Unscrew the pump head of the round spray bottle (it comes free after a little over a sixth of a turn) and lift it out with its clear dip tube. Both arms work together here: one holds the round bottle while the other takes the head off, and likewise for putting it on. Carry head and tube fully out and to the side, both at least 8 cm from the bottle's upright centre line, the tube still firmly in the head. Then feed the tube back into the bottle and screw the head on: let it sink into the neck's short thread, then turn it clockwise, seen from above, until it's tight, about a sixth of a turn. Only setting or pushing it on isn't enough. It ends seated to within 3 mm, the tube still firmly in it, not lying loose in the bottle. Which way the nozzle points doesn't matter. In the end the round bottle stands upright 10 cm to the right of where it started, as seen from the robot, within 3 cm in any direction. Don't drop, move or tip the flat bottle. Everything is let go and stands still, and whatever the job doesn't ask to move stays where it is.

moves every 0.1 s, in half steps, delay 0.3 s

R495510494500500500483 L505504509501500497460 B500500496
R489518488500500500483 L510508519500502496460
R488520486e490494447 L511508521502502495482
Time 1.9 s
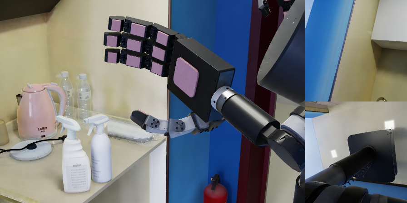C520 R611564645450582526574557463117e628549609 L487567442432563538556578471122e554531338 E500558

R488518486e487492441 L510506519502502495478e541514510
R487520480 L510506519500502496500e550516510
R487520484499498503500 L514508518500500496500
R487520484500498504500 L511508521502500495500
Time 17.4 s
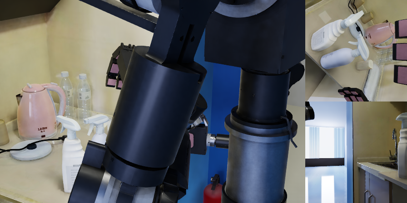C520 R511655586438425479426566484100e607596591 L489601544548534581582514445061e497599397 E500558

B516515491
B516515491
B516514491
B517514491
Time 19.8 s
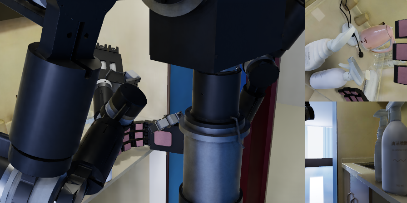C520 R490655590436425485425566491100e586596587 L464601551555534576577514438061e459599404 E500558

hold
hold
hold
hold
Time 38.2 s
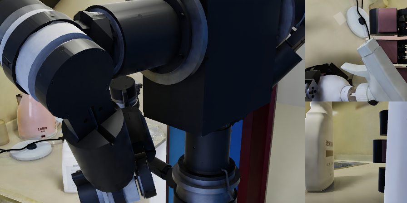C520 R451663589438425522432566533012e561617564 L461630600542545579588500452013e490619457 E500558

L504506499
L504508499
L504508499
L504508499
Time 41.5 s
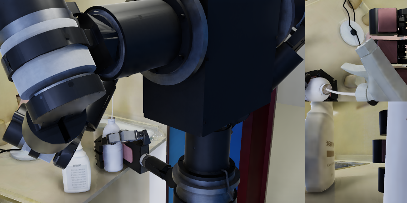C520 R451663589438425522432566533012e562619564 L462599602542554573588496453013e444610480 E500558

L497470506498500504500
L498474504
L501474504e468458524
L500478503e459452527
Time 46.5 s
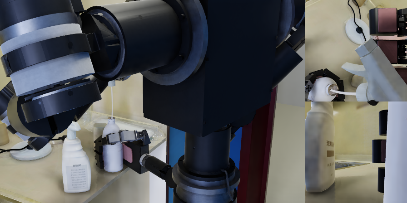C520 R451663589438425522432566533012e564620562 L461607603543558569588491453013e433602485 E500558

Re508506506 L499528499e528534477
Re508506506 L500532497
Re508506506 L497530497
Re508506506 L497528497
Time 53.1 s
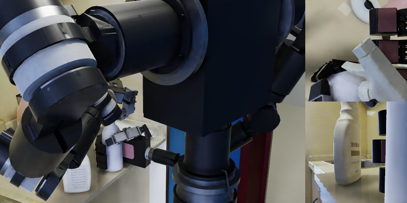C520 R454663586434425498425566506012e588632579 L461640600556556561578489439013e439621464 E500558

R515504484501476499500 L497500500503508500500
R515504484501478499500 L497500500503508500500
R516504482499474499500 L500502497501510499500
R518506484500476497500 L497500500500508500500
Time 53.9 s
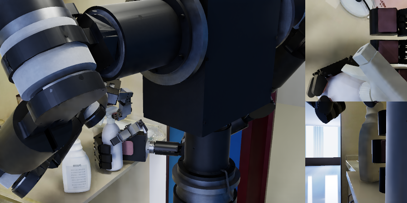C520 R458662584440425474427565479012e591631605 L461640600565554553568489428013e427619462 E500558

R513506485500484500500 L500500500500506500500
R513508485499486499500 L499500501500506500500
R512508486500490497500e506502497 Le502504496
R510508488500490497500e506504495 L499500499503502500500e506508495
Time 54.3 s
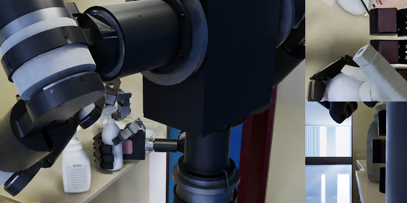C520 R459663584442425468430566472012e590629609 L461640600567554551565490425013e424617462 E500558

R512506489499490499500 L503502497
R510504488500490497500 L500502500501504501500
R510506488500490497500
R513506488500490500500 L499500499500504500500
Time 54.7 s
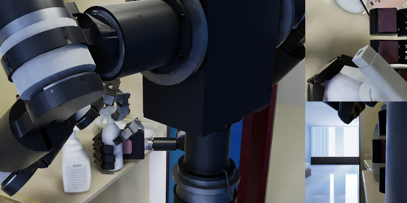C520 R461663584445425463432566466012e588629610 L461640600569553549562490422013e423617462 E500558

R513506488499488499500e496502496
R510506488500488497500e496502493 L499502501500504500500
R510506490501492499500 L500502500
R512504489500490500500 L499500499501504501500
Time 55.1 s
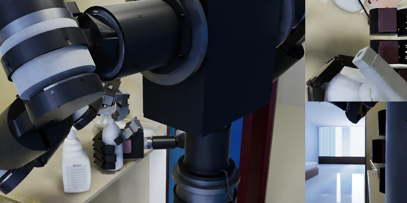C520 R462663584448425459435566461012e585627613 L462640600571553547560491421013e420616462 E500558

R512504489500490500500
R510506490500490500500 L500500500500504500500
R509506489499492499500
R505506490e503504492
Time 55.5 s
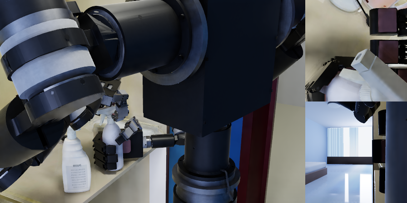C520 R463663584451425456438566457012e583626613 L462640600572553545558492419013e418615462 E500558

R506506492e507506490
R506502492
R507504490
R507504490
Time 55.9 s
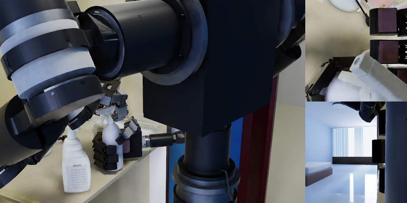C520 R463663583453425454440566454012e580625613 L461640600572553544556492418013e417614462 E500558

R505504493
R502504496
hold
hold
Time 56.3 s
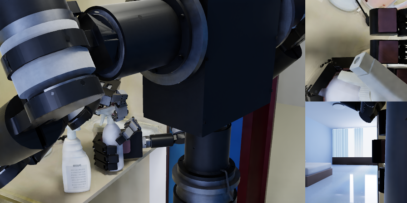C520 R464663583453425454440566454012e581626613 L461640600573553544556492418013e417614462 E500558

hold
hold
L500502500500500500540
L500502500500500500540
L500500500500500500519
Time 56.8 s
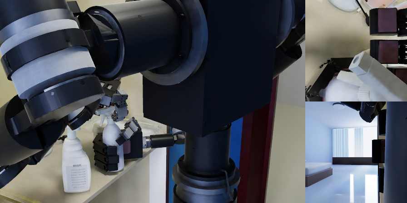C520 R464663583453425454440566454012e581626612 L461640600573553544556492418013e417614462 E500558

L500500500500500500508
hold
hold
hold
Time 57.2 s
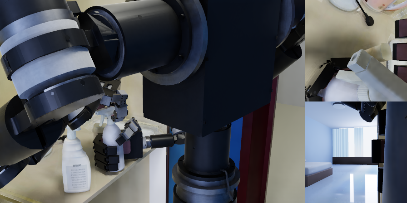C520 R464663582453425454440566454012e581626612 L462640600573553544556492418060e417614462 E500558

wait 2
R501496501 L504492496
R501492501 L507482490
R501494504 L507478490
R501494504 L509478492
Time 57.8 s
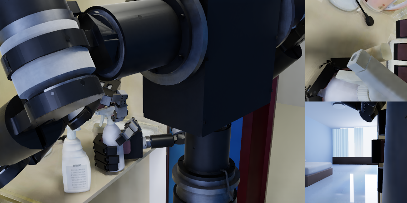C520 R464663582453425454440566454012e581626613 L462639600573553544556492418061e416614462 E500558

R500494506500502503500 L507476499
R498496507501504504500e501506483 L504476507
R494496508501508504500e507510478 L502476509
R494496511500514506500 L502476509
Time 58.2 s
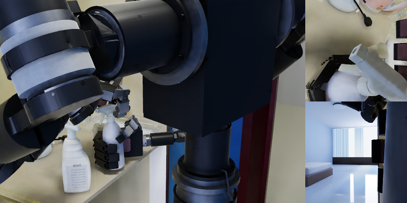C520 R464661583453425454440566454012e583626613 L463635598573553544556491418061e414612463 E500558

R494500508498514504500 L504476510
R494502508498514504500 L504478510e501494510
R495502507500510503500 L503486506e504500504
R496502504499508501500 L503488503
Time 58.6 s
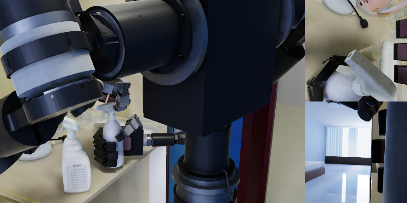C520 R463661585453424456435564459012e584627610 L464630599573553544556491418061e413609465 E500558

R496504504499510501500 L501484504
R497504506499510501500 L503484506
R498502504499506501500 L501490504
R498502504500506500500 L500492503
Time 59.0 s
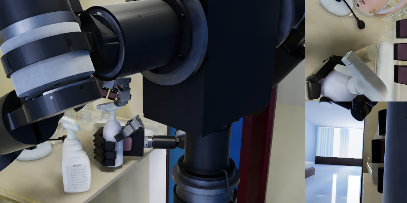C520 R462661586451422460430562464012e585629606 L464626601573553544556491418061e413608467 E500558

R497504503500506500500 L500490503
R497504503500506500500 L501488501
R497504503500506500500 L501490501
R500502503 L500492503
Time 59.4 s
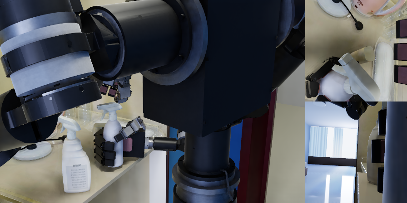C520 R461662587449422464428562469012e586629603 L465623602573553544556491418061e412606469 E500558

R500502503500504500500 L501492501
R500504503 L501492501
R500504500 L501494501
R499502501 L501494501
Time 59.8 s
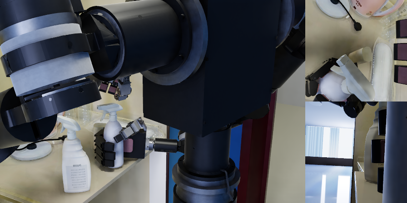C520 R461662588448422466427562472012e586630602 L465621602573553544556491418061e411605470 E500558

R499502501 L500494500
R499502501500502500500 L500494500
R499502501 L501496501
L499496501
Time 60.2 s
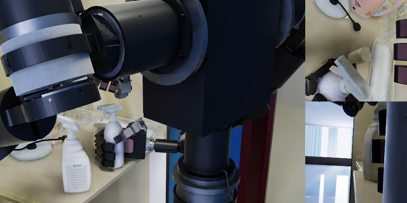C520 R461663588447422466426562472012e586630601 L465620602573553544556491418061e411604470 E500558

R500502500 L500496500
R500504500500502500500 L501496501
R500504503
L500496500
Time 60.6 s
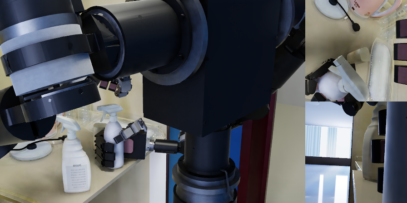C520 R461663588447422467426562473012e586630601 L465618602573553544556492418061e410603471 E500558

R500504500 L500496500
R500504500 L500496500
L500496500
R500504500 L500496500
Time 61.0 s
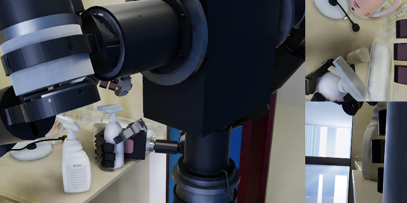C520 R461663588447422467426562473012e586630600 L465618602573553544556492418061e410603471 E500558

hold
hold
hold
hold
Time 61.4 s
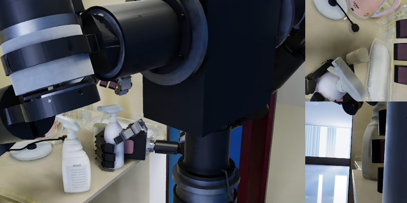C520 R461664588447422467426562473012e585630600 L465617602573553544556492418061e410602472 E500558

R500502500500500500540
R500502500500500500540
R500500500500500500540
R500500500500500500540
R500502500500500500528
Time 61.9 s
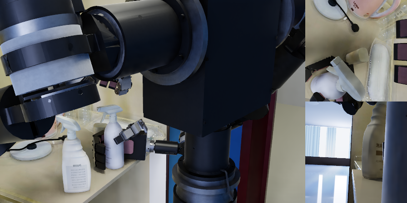C520 R461664588447422467426562473041e585630600 L465617602573553544556492418061e410602472 E500558

R500502500500500500512
hold
hold
hold
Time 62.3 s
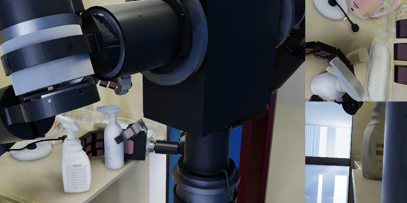C520 R461664588447422467426562473100e585630600 L465617602573553544556492418061e410602472 E500558

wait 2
R507492507 L499492496
R514484512 L499484490
R517486512 L498482489
R516484512 L498482489
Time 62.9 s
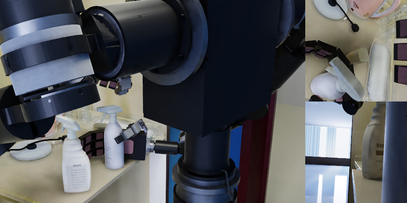C520 R461663589447422467426562473100e586630600 L465616602573553544556492418061e409602472 E500558

R515482513 L498482489
R515484513 L499482490
R514484512 L498482491
R514482512 L496482490
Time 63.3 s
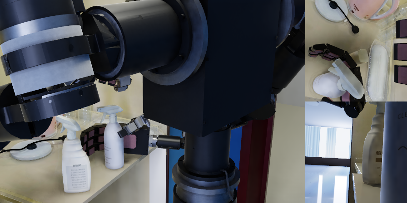C520 R464659591447422467426562473101e593631603 L465612600573553544556491418061e407600471 E500558

R512482513 L498484489
R512482513 L499484490
R512482513 L499482490
R512482513 L498482489
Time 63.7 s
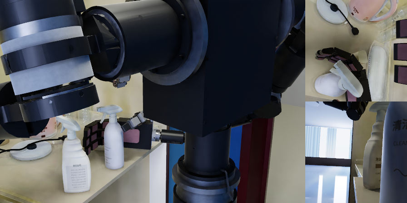C520 R466655594447422467426562473101e599631606 L464608597573553544556491418061e405598471 E500558

R512482513 L496484490
R512482513 L498484491
R511482515 L499484490
R511482515 L499484490
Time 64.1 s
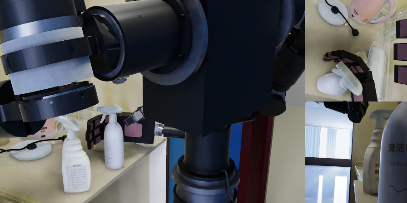C520 R469650597447422467426562473101e604631610 L464604595573553544556491418061e403597470 E500558

R508488509 L499490493
R504496504 L499494496
L499498499
hold
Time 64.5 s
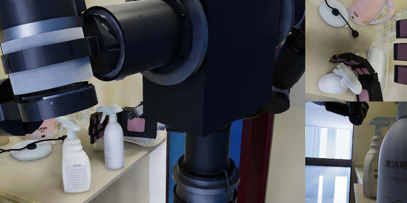C520 R471646600447422467426562473101e608630613 L464601593573553544556492418061e401595470 E500558

hold
hold
hold
hold
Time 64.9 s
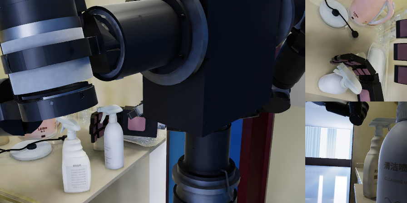C520 R472646600447422467426562473101e608630613 L464600592573553544556492418061e401595470 E500558

hold
hold
hold
hold
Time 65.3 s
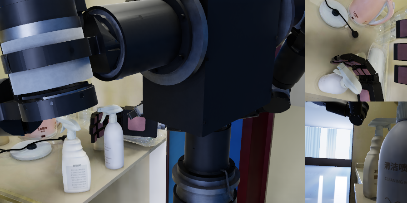C520 R472646600447422467426562473101e608630613 L464600592573553544556492418061e401595470 E500558

hold
hold
hold
hold
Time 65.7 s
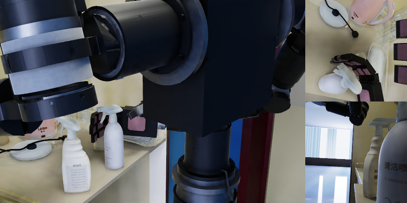C520 R472646600447422467426562473101e608630613 L464600592573553544556492418061e401595470 E500558

done
